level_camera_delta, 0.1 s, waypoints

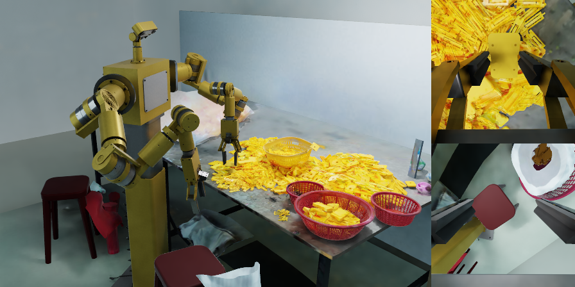R -58 747 1373, 16 98 11, -20 15 -97, 90. L 74 805 1922, 2 100 -6, -96 4 28, 46. Camera 873, 0 34 94, 100 0 0

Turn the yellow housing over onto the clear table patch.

R506498520503494491500 L500490492496494509495
